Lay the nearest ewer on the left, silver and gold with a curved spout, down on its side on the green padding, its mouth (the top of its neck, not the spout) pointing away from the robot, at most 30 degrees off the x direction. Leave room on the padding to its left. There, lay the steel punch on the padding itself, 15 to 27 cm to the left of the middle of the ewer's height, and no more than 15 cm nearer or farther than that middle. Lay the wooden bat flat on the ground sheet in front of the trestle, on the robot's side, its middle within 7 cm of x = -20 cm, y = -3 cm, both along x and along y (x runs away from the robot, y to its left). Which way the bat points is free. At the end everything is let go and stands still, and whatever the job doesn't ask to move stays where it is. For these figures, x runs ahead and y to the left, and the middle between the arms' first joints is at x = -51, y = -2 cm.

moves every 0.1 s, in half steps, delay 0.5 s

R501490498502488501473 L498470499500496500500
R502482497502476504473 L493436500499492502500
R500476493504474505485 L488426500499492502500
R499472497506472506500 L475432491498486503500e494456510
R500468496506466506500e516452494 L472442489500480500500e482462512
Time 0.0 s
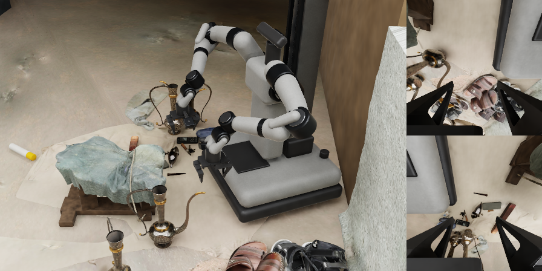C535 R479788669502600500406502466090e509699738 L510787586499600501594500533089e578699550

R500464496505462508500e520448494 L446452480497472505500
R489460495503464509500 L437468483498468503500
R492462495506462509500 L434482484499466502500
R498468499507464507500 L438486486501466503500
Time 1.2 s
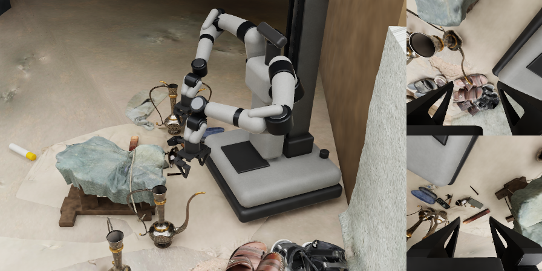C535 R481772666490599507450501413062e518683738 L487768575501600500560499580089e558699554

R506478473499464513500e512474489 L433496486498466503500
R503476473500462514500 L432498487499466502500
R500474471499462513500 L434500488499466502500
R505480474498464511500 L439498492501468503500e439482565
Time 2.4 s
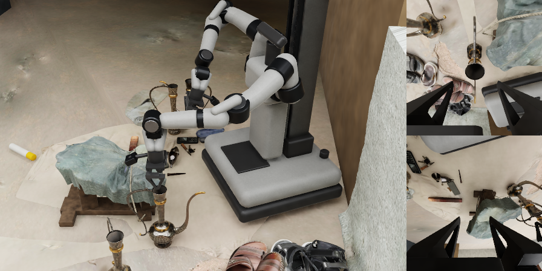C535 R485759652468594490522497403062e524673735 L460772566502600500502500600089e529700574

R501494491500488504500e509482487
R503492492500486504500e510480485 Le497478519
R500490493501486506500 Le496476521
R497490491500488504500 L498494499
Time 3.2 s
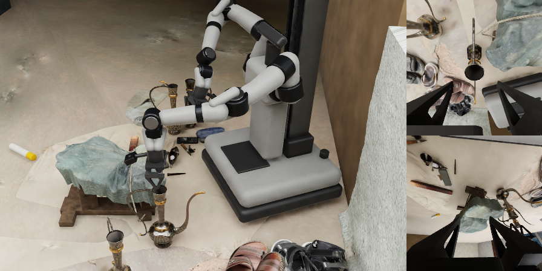C535 R487756647464592482543499410062e526669732 L460772566502600500502500600089e528696577

Re506488490 Le497486515
L496496502
L496496502
hold
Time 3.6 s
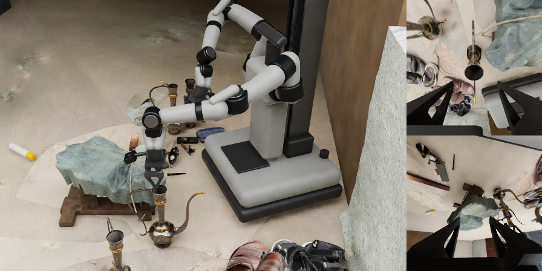C535 R487754646464591479549500413062e526668732 L459771566501600500502500600089e528694579

L504502498
hold
hold
hold
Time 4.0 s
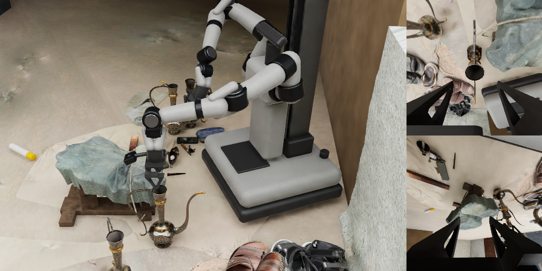C535 R487754646463591480550501414062e527667731 L459771566501600500501500600089e527693580

hold
hold
L500530500500500500489
L502560501500500500489
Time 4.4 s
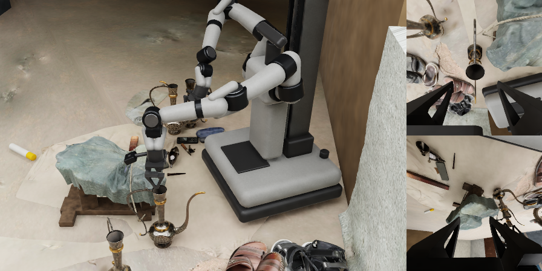C535 R487754646463591479550500413062e527667731 L459771565501600499502500600089e527693580

L507572500500500500494
L513556499
L508540495e494516506
L502534497e492512509
L501532498
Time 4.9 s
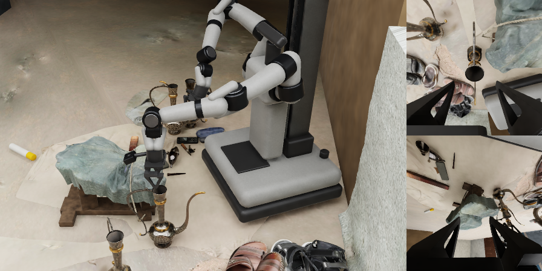C535 R486754646463591479550500414062e527667731 L458774566499600500502500600078e527694580

L500528504
L502526501
L506524499
L504518498
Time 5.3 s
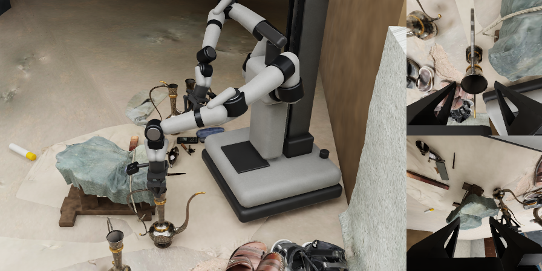C535 R486754646463591479550500414062e527667731 L460785565501600499502501600078e526699580

L502514497
L502516497
L502516497
L502516497
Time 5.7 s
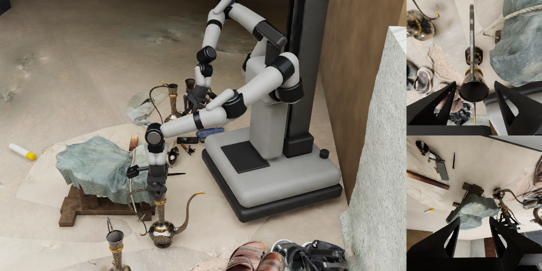C535 R486754646463591479550500414062e527667731 L459789566500600500502500600078e526701580

L502512497
L502508497
L502504497
L502504497
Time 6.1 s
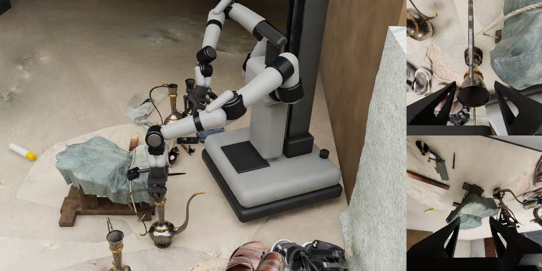C535 R486754646463591479550500414062e527667731 L460791566500600501502499600078e526702580

L502504497
L502504494e496500507
L502502497e496500507
hold
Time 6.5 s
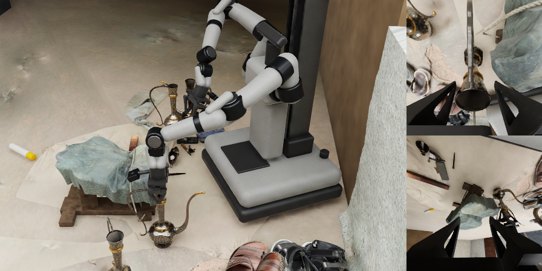C535 R486754646463591479550500414062e527667731 L460792566500600501502499600078e525703581

L500500504
hold
hold
L498498499500500500460
L498500499500500500460
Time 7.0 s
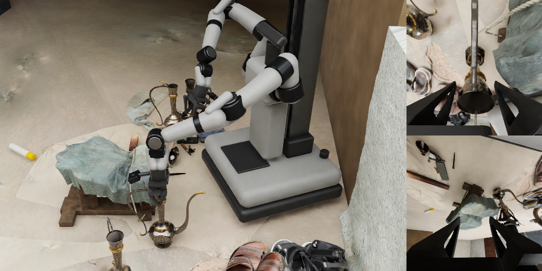C535 R486754646463591479550500414062e527667731 L460793565501600500502500600078e525703581

L499500502500500500460
L500500500498500499460
L501500498498500499460
L500500500500500500460
R500500496495494504500 L520478491
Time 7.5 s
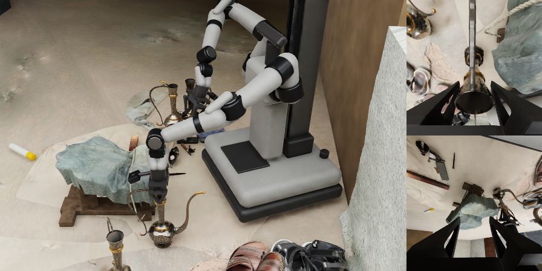C535 R486754646463591479550500414062e527667731 L460793566501600500502499600051e525703581

R501500491491486506500 L540456483501502498490
R504500491489482510500 L548438474504498500490
R502500494491488506500 L527442462
R503500495492488505500 L525440469498498503490
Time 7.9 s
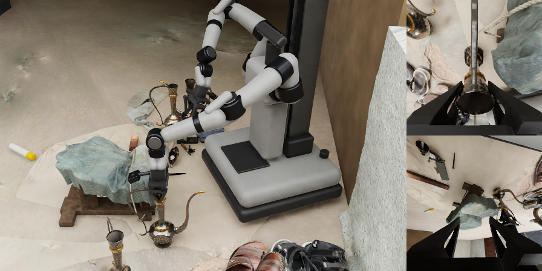C535 R486754646463591479550500414062e527667731 L460793566501600500502500600051e526702580

R501498491490484508500e514494500 L539440484502502501490
R504502491489482510500e516494501 L547434501508500503490
R497496493492490509500 L526448493
R497492491492488509500 L527450491501498503490
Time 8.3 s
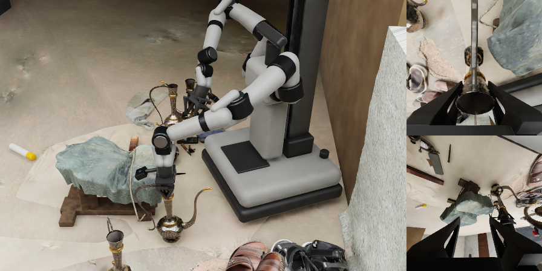C535 R487754644462588470559497419062e529667732 L469787565503600504503496600051e533697574

R499496490490484508500 L539446502503502502490
R504498491489482510500 L551438514511502502490
R503498492493488507500 L530450505508500503490
R504502493492488505500 L530450505506498502490
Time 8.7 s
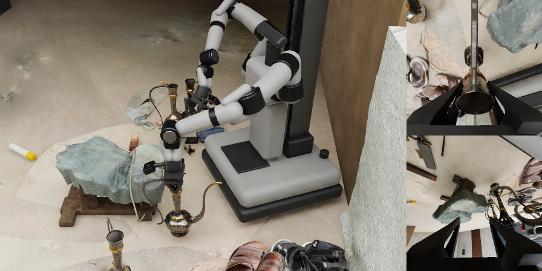C535 R488754642462584461566495425062e531667733 L477779566503600508504492600051e541689569

R505500489488484507500 L540448516509500501490
R504502491487482509500 L550440525513502501490
R502500494491490506500 L526456512508500503490
R502498494490486508500 L514452519513500501490
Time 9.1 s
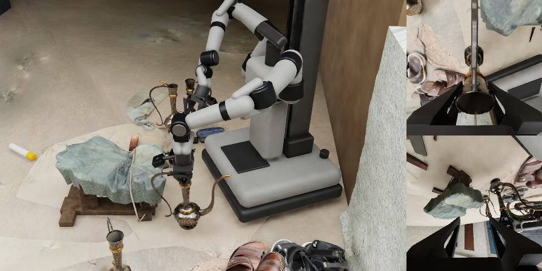C535 R488754641462579452574495433062e531668734 L486772567504599512506488599051e550682566

R502498489486480510500 L515446536521504501490e523472508
R502502494490484508500 L511448538521504501490e521472511
R502502494490484508500 L485450545519504503490
R505498489486480510500 L472454551523506501490
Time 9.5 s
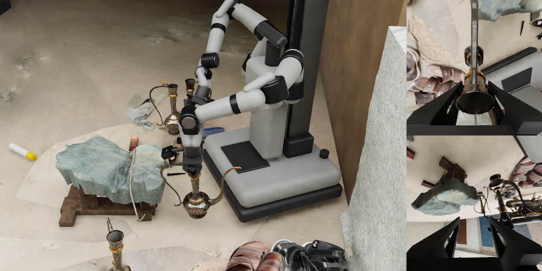C535 R489754639465574443581493441062e531669735 L494764571505598518507482598051e558677565

R503502492490484508500 L472458551524504499490
R503502492490484508500 L469462563529506500490
R504500491487480509500 L472466558528506497490
R505504492490482508500 L470466554527504498490e471500515
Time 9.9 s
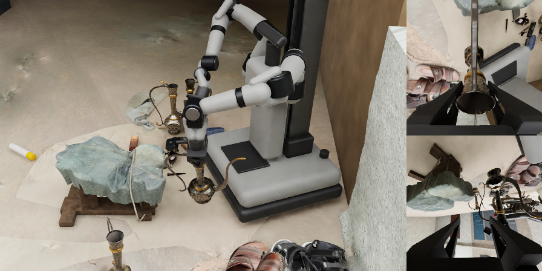C535 R490753636468567432588494453062e531670735 L497757577507595530509470595051e560674565

R503504495494490506500e489518510 L481474537519502500490e481488519
R506502494495490504500e491518511 L483472534514504500490
R505500496493490503500 L478470531515504503490
R506502499495492504500 L477468533518502502490
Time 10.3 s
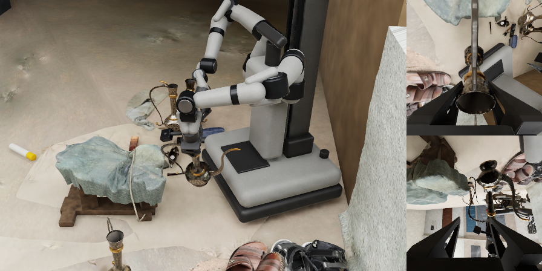C535 R490752635472560425593496463062e529671735 L492752586510590543512456589051e557675566

R501500498495494504500 L487474532516500501490e488488519
R504502498496494502500 L489480528513500499490e490482522
R501502498498494503500 L487474525511502502490
R501502498498494503500 L483470522511502505490
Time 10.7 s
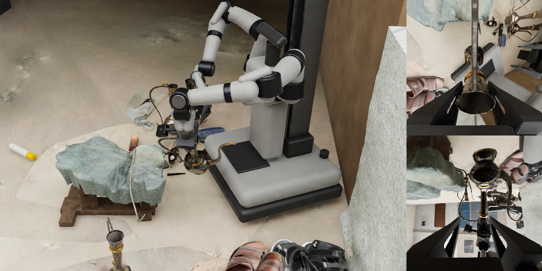C535 R491753633478554419596498473062e527674736 L488748593512584553514446583051e552675569

R504502498497494501500e496512507 L486474522509500504490
R504502498e496512507 L489476521511500502490e495484518
R503500499499496502500 L489476521511500502490e493482522
R506504499 L488474523511500502490
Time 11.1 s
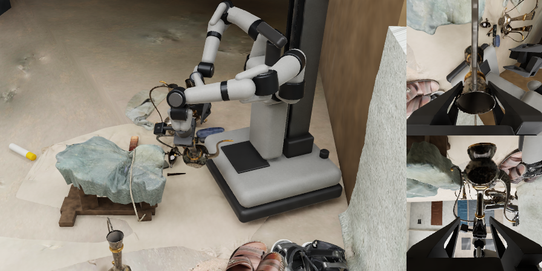C535 R490752633479552417597499475062e526675736 L487747596515581557513441580051e550674571

R504502500 L487476520509500504490
L490480515508500503490
L492482512507500504490
L492482512507500504490
